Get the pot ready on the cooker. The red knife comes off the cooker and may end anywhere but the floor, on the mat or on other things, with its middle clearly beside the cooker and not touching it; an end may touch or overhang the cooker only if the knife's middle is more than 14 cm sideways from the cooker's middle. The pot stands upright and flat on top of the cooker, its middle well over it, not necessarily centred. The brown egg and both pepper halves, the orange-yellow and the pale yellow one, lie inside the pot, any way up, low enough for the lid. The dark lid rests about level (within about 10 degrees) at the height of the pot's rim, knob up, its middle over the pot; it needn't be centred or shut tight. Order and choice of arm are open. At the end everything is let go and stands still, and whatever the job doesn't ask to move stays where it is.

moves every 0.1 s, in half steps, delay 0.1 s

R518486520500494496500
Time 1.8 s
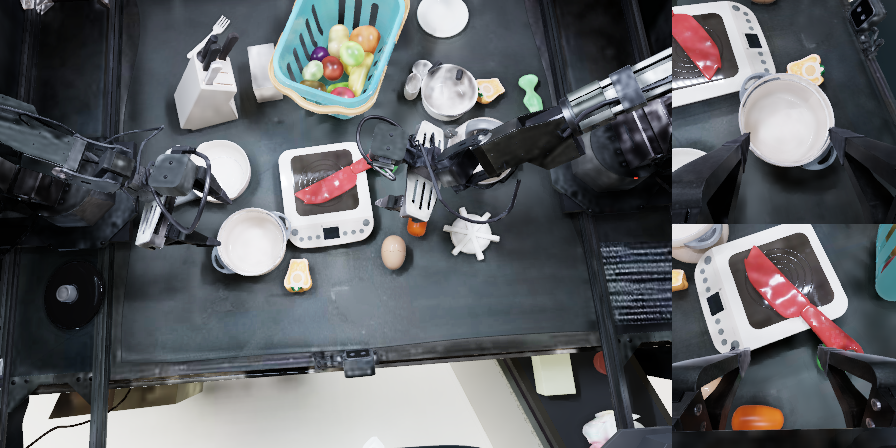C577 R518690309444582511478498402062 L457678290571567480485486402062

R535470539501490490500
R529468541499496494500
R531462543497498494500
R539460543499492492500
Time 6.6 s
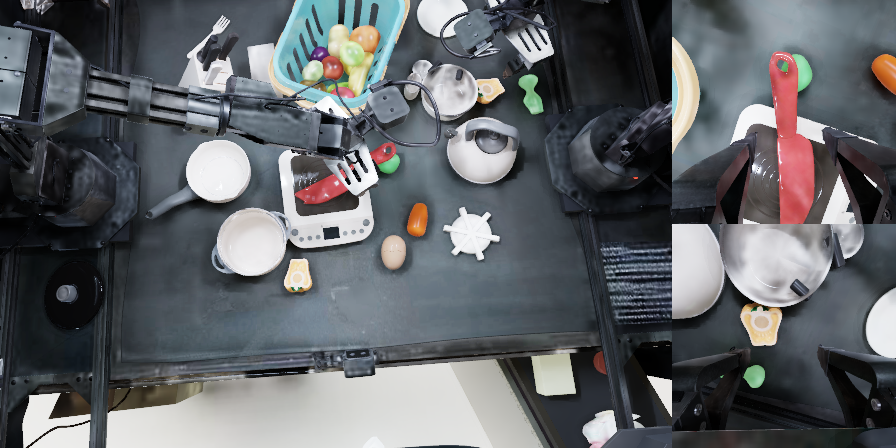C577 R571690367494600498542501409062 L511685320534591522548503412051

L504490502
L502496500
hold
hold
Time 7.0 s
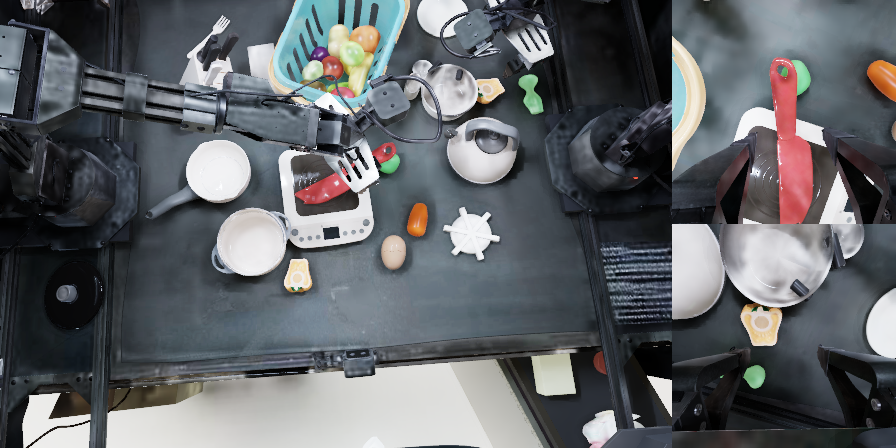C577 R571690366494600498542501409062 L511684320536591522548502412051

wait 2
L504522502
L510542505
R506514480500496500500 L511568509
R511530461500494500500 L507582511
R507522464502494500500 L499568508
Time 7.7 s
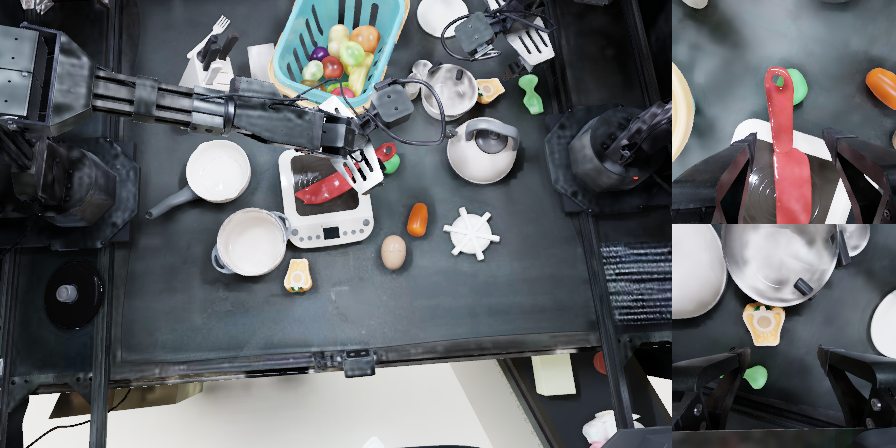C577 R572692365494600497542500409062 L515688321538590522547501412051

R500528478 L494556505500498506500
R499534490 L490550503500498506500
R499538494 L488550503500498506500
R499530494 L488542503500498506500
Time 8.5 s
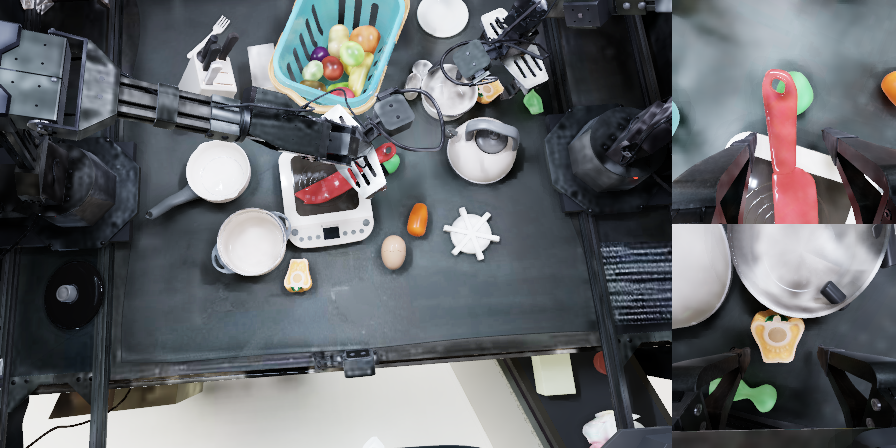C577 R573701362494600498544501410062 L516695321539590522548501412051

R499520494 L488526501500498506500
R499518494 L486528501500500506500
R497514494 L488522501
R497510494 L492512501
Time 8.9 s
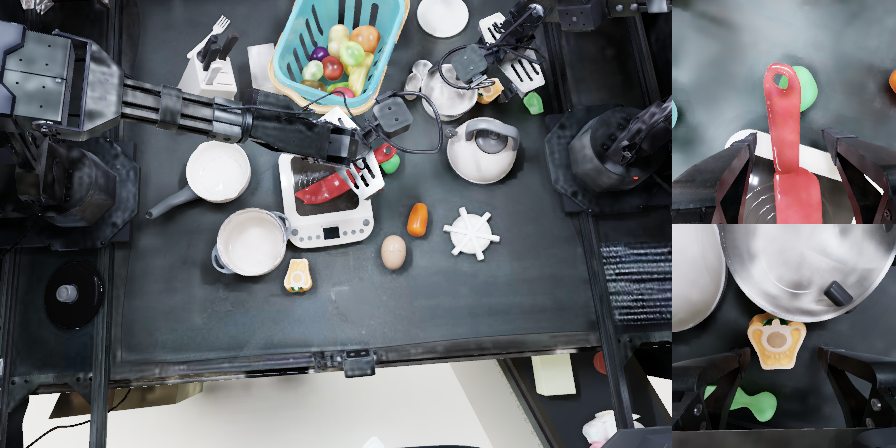C577 R573704362494600498543501410062 L515697321537590522548501412051

R499506494 L494510501
R499504494 L496508500
R499502494 L498506500
R499502494 L496508500
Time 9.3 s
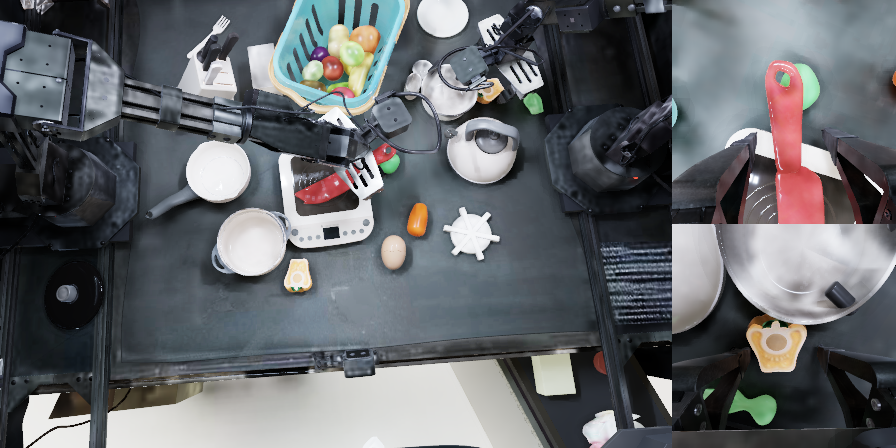C577 R572705362494600498543501410062 L515698321537590522548501412051

L498506500
L496506500
R500500500500500500460 L498506500500500502460
R500500500500500500460 L498506500500500502460
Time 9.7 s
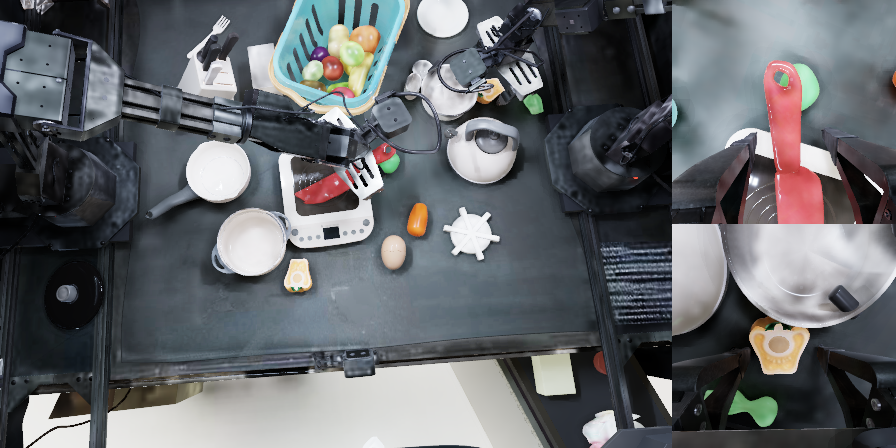C577 R572705361494600498544501410055 L515698322537590522548502412044

R500500500500500500473 L498506496500500502471
R500500500500500500480 L499506490500500502485
R500500500500500500480 L499504490500500502485
R500500500500500500480 L501504490500502500485
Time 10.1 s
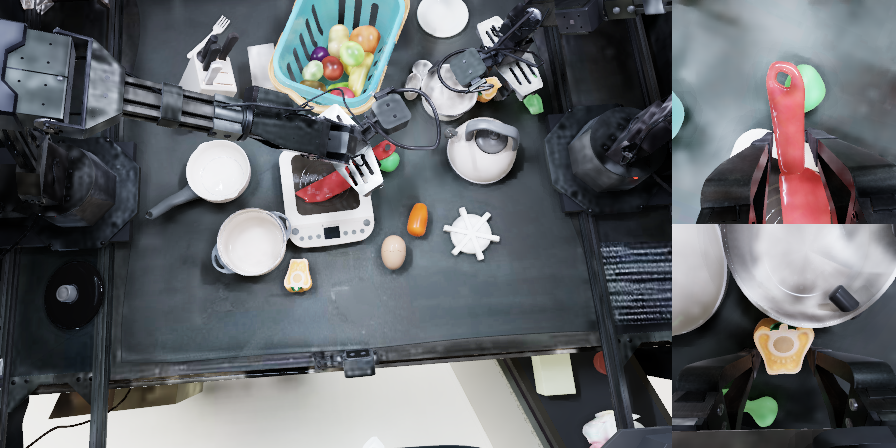C577 R572705361494600498544501410042 L514698323537590522549502413024

L501504490
L499504490
L499504490
L499504490
L499504490
L499504490
L499504490
L499506490
L499504490
L504478476
L509454465
L523452440500510500490
L539454419500518496490
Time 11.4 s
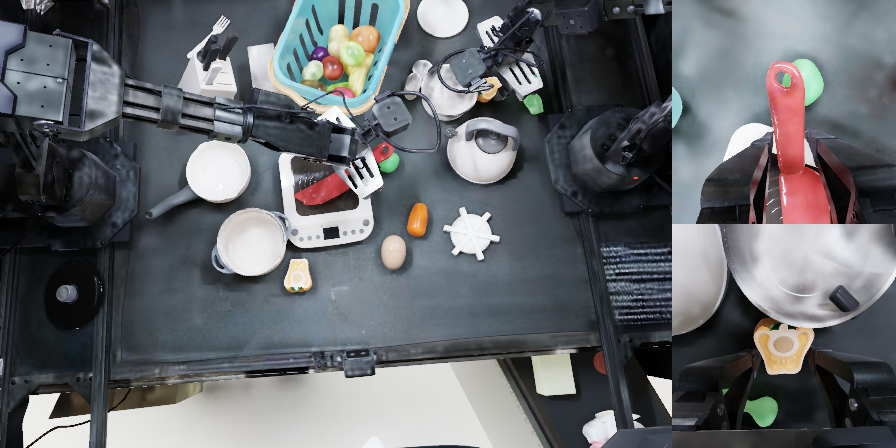C577 R572705361494600498544501410042 L514697320534592522549503413024

L547458420501520492490
L545468421500518494490
L547472422500516494490
L547470420500518494490
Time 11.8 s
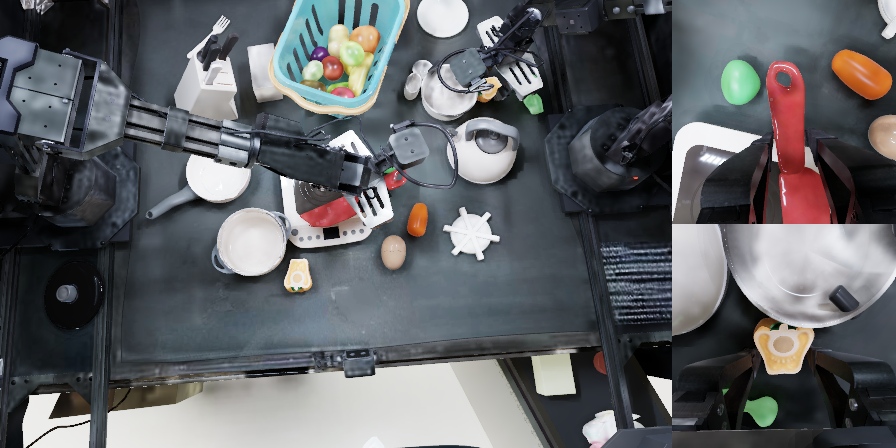C577 R572705361494600498544501410042 L519694307536592518540503408024

L545470415500518494490
L545470415499518494490
L545470415499518494490
L547468418499518494490
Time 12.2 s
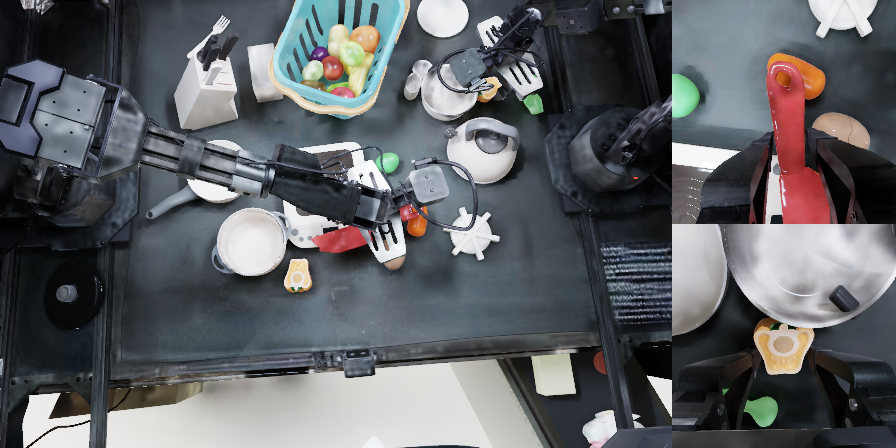C577 R572705361494600498544501410042 L525693294537592515530503405024

L547466416500516494490
L545466415500516494490
L545470411499520494490
L545472411499524492490
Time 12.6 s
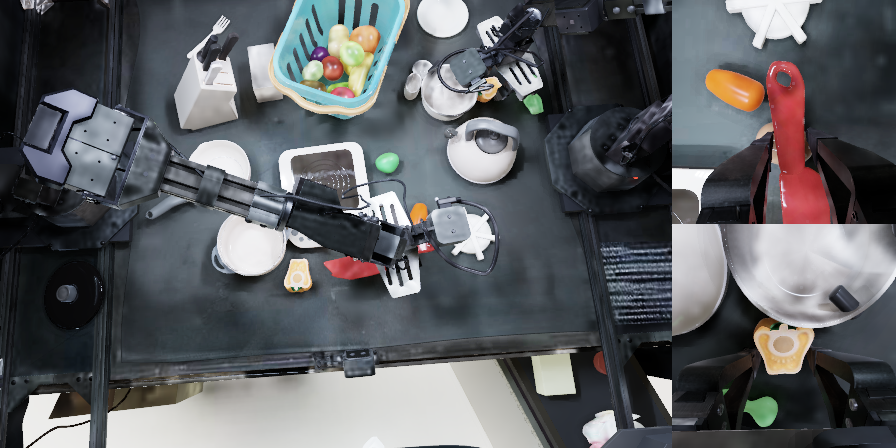C577 R572705361494600498544501410042 L531692280538592511521503402024

L543474421499522492490
L536484435499516494490
L533492443499510494490
L530502452499506492490
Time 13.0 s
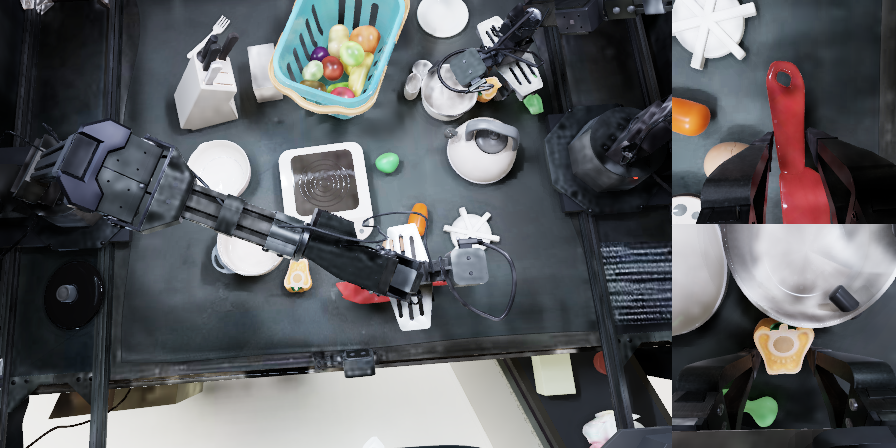C577 R572705361494600498544501410042 L536694268539592507510503401024

L526510458499504492490
L518496471499502492490
L518494481499502492490
L517494483499502492490
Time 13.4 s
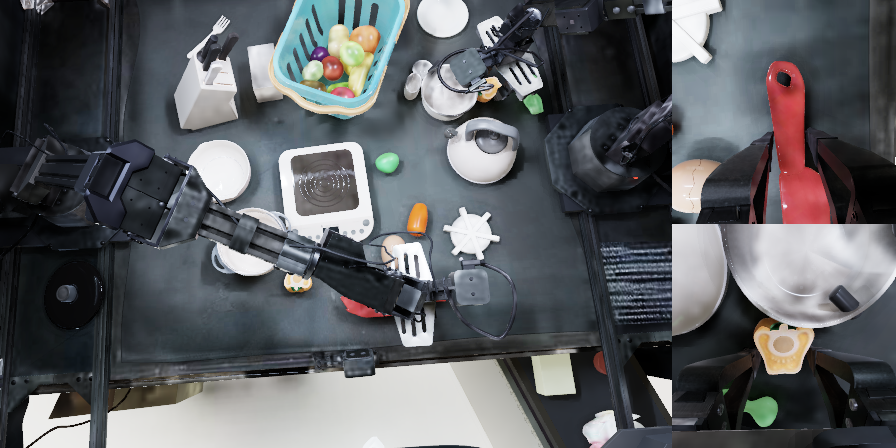C577 R572705361494600498544501410042 L538701263539592506508503400024

L517496483499500492490
L517488483499500492490
L515484485499502492490
L515482489497502490490
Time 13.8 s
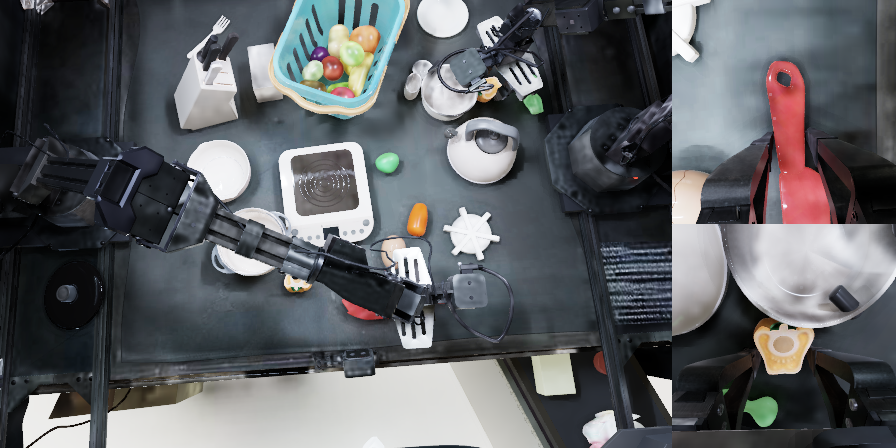C577 R572705361494600498544501410042 L538705263538592506508503400024

L515482489497502490490
L511490493499500494490
L506494495
L506492495
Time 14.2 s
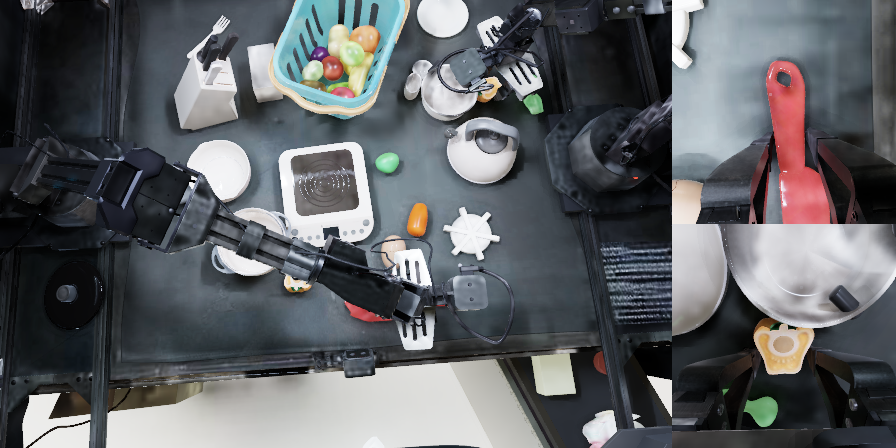C577 R572705361494600498544501410042 L539706262541591505507502400024

L507488493
L506492495
L504492494
L504492494
L504492494
L504492494
L504492494
L504492494
L502494494500500498515
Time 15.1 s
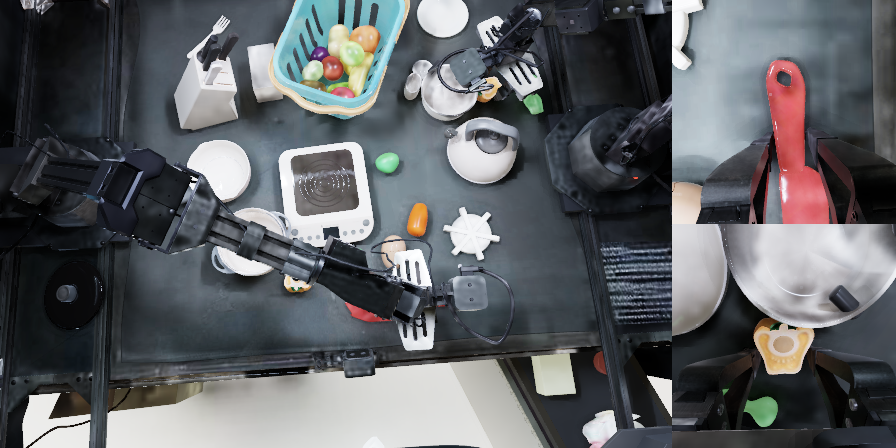C577 R572705361494600498544501410042 L540706262541591505508502400024

L502494494500500498515
L504494496500500498512
L504490500
L504492502
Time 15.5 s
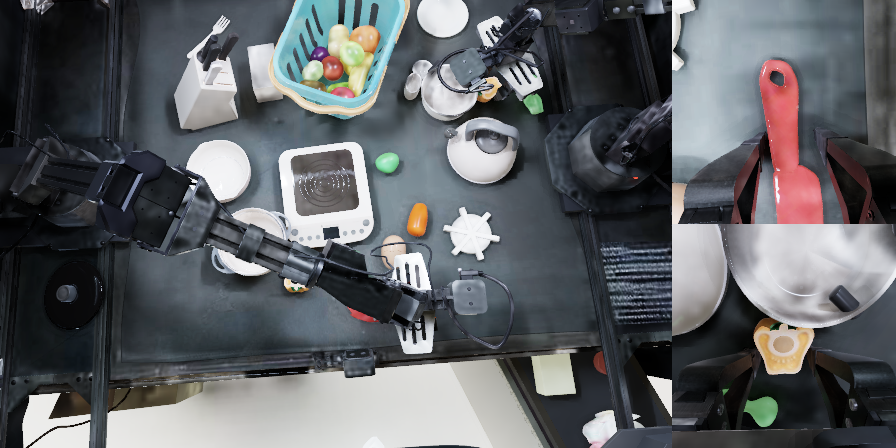C577 R572705361494600498544501410042 L540706260542591505507502400037

L504494502
L504492502
L504494502
L504494502
L504492502
L504492502
L504494502
L504492502
L504492500
L504492500
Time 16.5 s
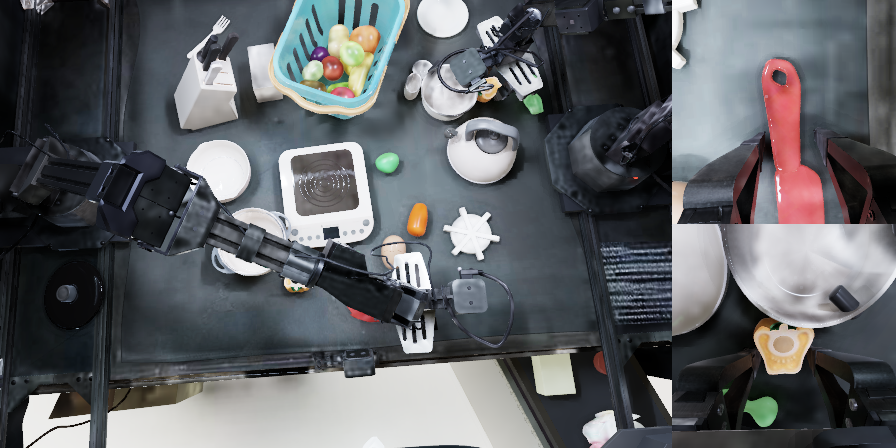C577 R572705361494600498544501410042 L539706261541591505507502400037

L502494496
L502496498
L502496498
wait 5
R500468500 L496466498
R500434500 L494434496
R496396504 L476400478
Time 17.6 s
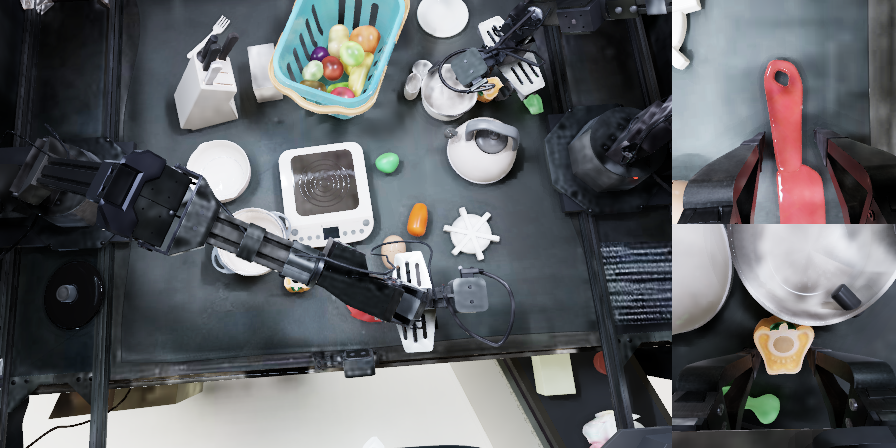C577 R573703360495600497544500410042 L539705261541591506508503400037

R494374505 L457382460498500496500
R486382501 L457412460498490496500
R478398494 L459456464500482500500
R473408490 L468486477500476504500
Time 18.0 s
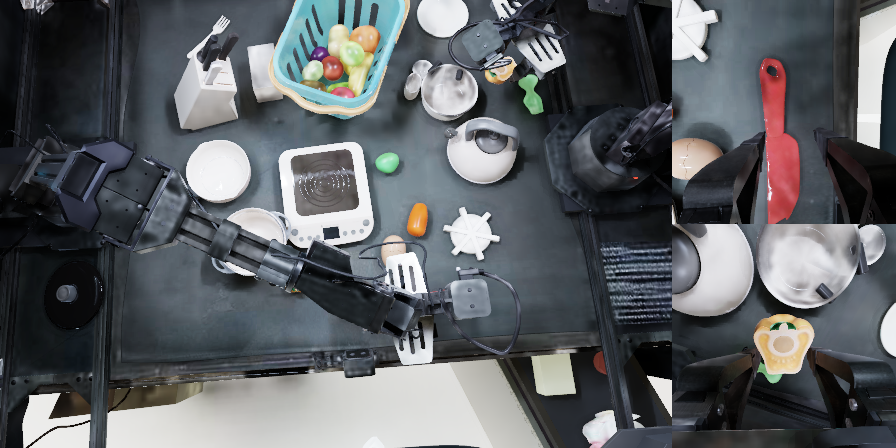C577 R572685360495600497544500410042 L535689257542590507513501401037

R478436494 L479490490500484502500
R467450485504494504490 L481488490500482500500
R450454474503490506490 L475484484500476500500
R445454467503488506490 L472484478500476502500
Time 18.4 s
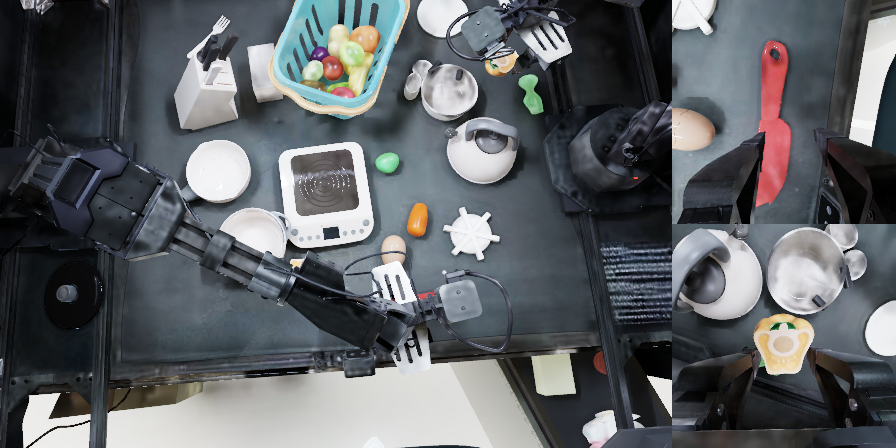C577 R568675357495600497546500411042 L532689256539591512528501404037

R439468463505484508490 L466484469500478500500
R433484460507480509490 L463488467500476500500
R429490458507478511490 L460490469500476500500
R427496458507480511490 L456490468500476502500
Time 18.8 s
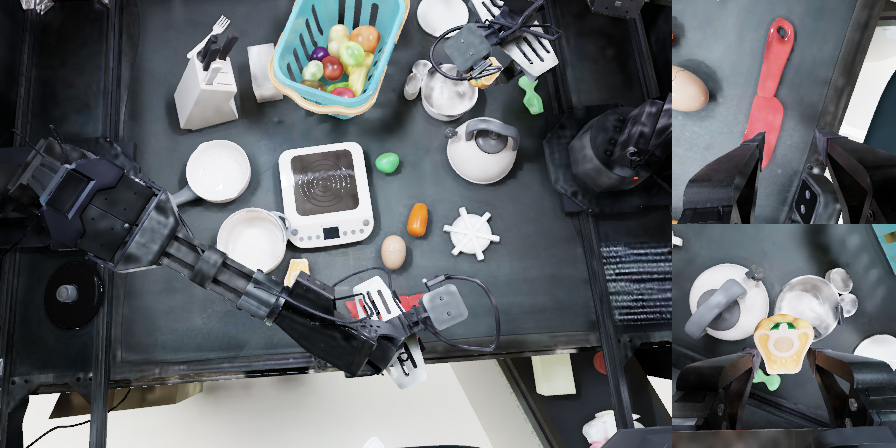C577 R559671349491600499556504417042 L527689252536591518544500410037

R427500458507482511490 L456490470500476502500
R423502456507482509490 L456488470500476500500
R444498471505488506490 L470488477502484500500
R444498469503488508490 L468488477502484500500
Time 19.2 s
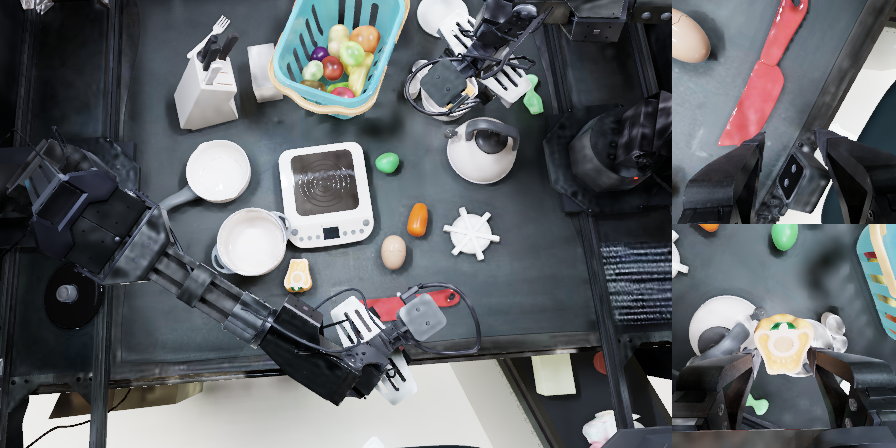C577 R548673340488599501565508425042 L520689247532592523558500418037

R437498467503488510490 L464490477500480500500
R423500456505486510490 L458492472500476500500
R443496467503490508490 L468492477500484500500
R443496467503488508490 L466492475502484502500
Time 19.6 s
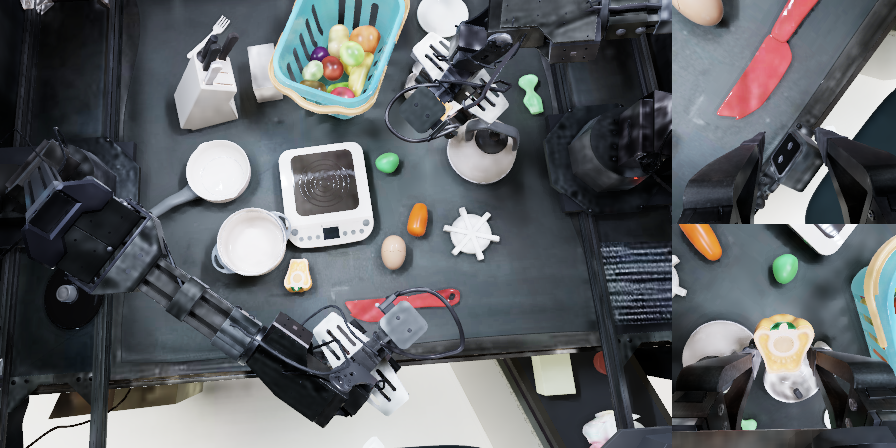C577 R539675334485599501571512431042 L515689244529592526568500427037

R435498464505488508490 L466494477500480502500
R424500454505484510490 L458496472500476502500
R443496465503488508490 L466502477502484502500
R443494467503490510490 L464506475502484504500
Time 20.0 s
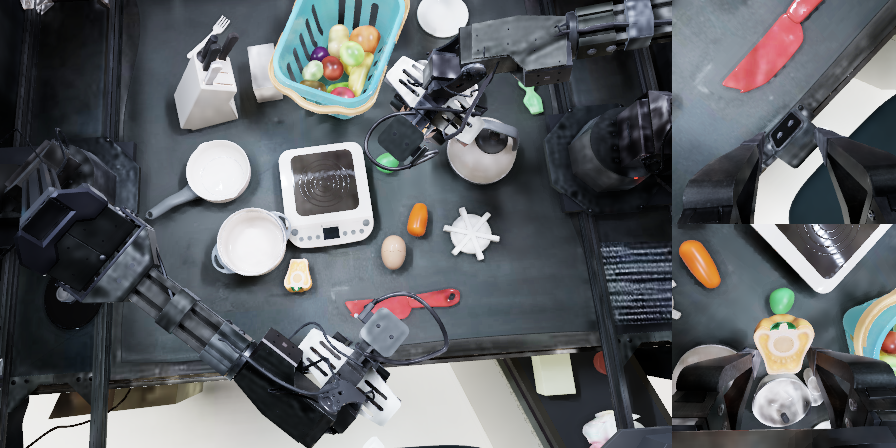C577 R530677327483598502577515437042 L510687240525592529577498437037

R435496464503488510490 L462510475502480504500
R424496454505484512490 L456512474502476504500
R443492463503488510490 L464512477502484504500
R441492463503488510490 L462512477502484504500
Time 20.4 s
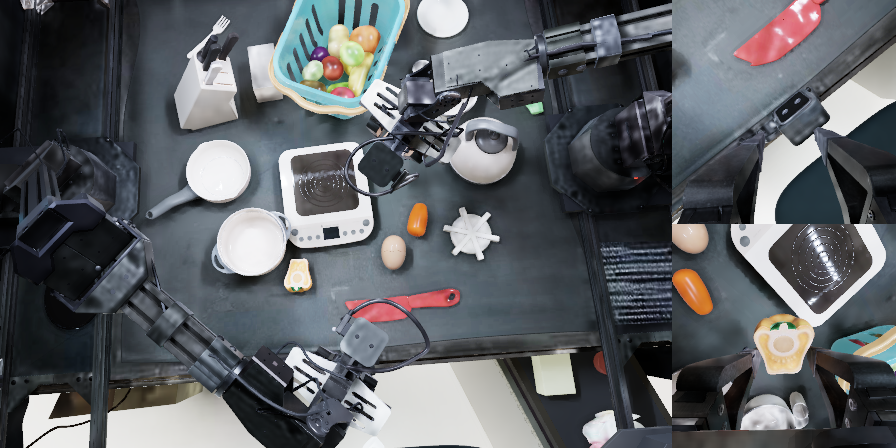C577 R521679320480598503581518445042 L505687237521593531585498448037

R433494462503488510490 L460512477501480506500
R422496453505484510490 L454512474501476506500
R443492465503488510490 L464512479504484504500
R443490463503488510490 L462512477504484504500
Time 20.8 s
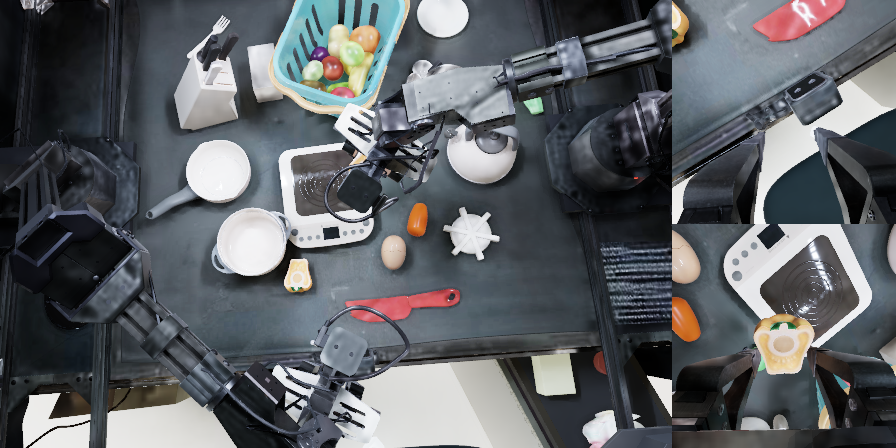C577 R511681313477597503585521452042 L499687233516593532591498459037

R433490460503486510490 L458512476502480504500
R424490450503482512490 L452512472501476506500
R443488463501488510490 L464512479501484506500
R443486463503488510490 L462512479503484506500
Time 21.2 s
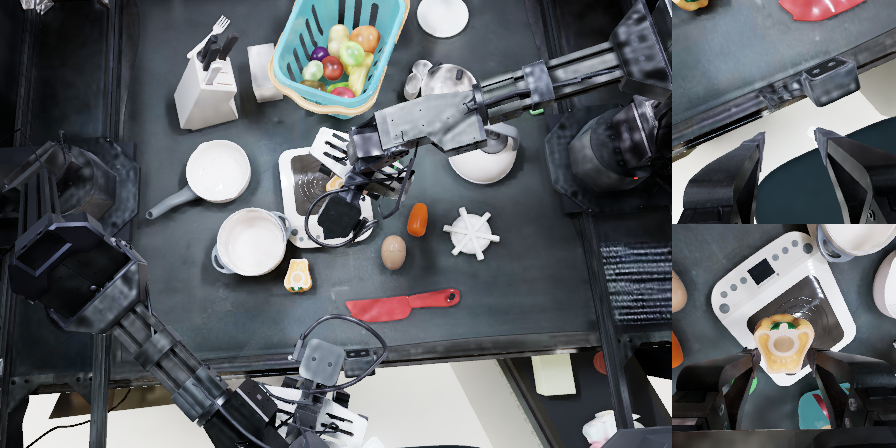C577 R502683306474597503588524459042 L494687229511594533596498472037

R433488462503486512490 L458512476504478504500
R426490452503482512490 L452512474501476506500
R443484463503486510490 L460510479501486506500
R443480463503488510490 L465510483503488506500
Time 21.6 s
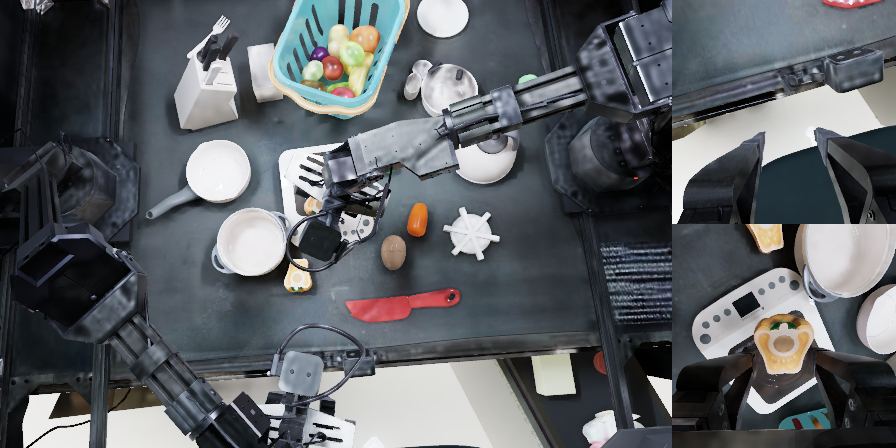C577 R493685299471596502590528467042 L489687225506594534599499485037

R439480463503486510490 L471510488504488504500
R439484461501486510490 L473512488504488504500
R447482463501488510490 L473512488502492504500
R458476474499492510490 L477510492504494504500
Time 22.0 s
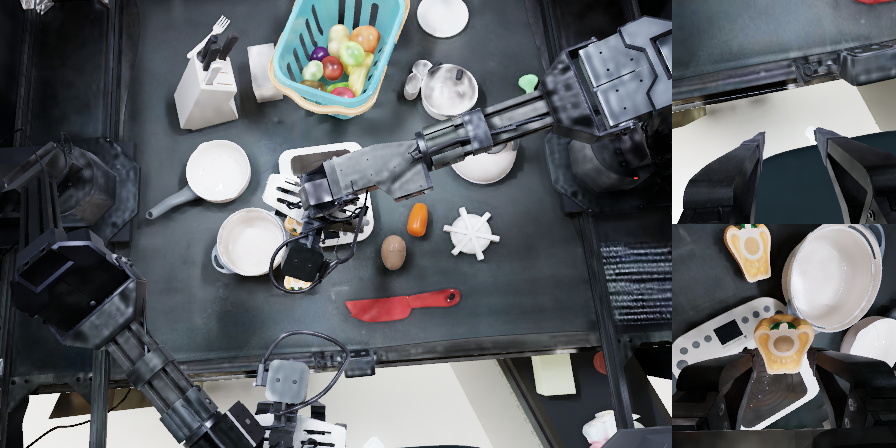C577 R485687293470595502592530475042 L486687223503594534600499493037

R465474481499494510490 L482510497504498504500
R467472483499496510490 L486510499
R469472483499494510490 L488510499
R473470486501494508490 L488510499
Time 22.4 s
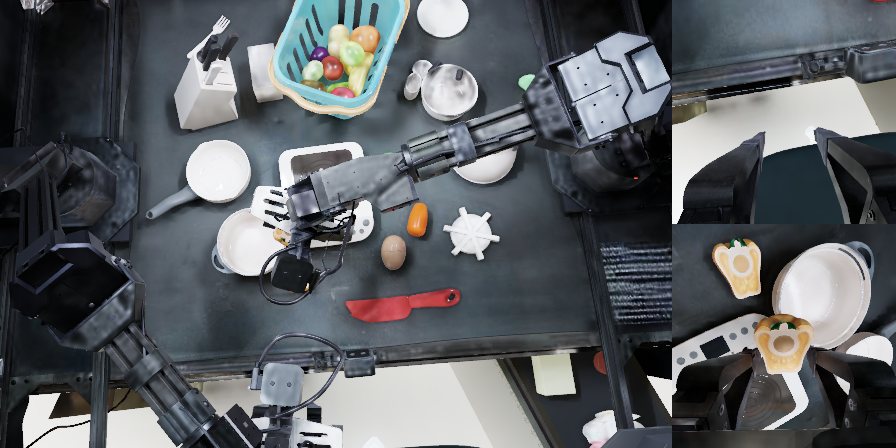C577 R480688290468595501592531479042 L485687223502594533600499495037

R473470484499496510490 L488510499
R475470486499496510490 L490510499
R475470486499496508490 L492506499
R475468488499496508490 L496504502
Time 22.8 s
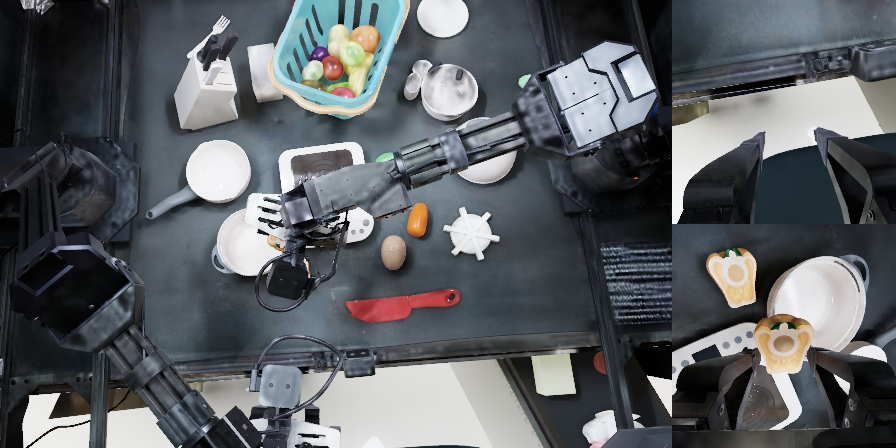C577 R478688288467594501593532481042 L484688222501594534600501495038

R481468492499498508490
R484466495499498508490 L500502504
R486466497499500508490
R488466497499500508490
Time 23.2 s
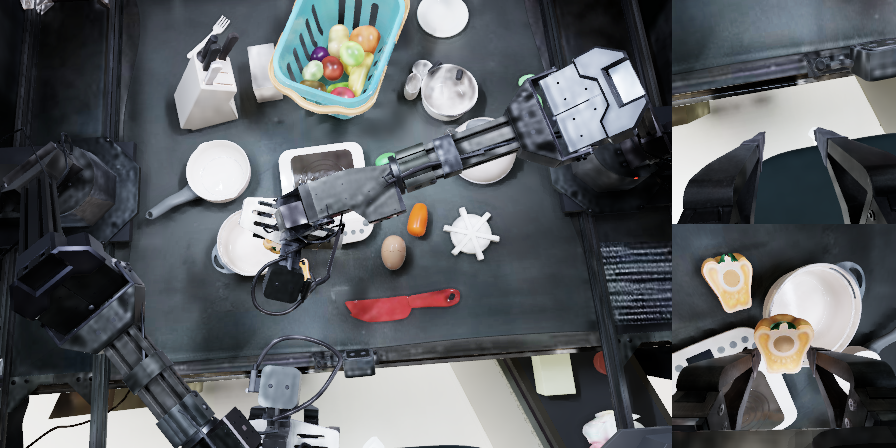C577 R476689287467594501593533483042 L483688222501594535600501495038

R488466497497500508490
R488466495497500508490
R490470497497500508490
R494474500498500506490
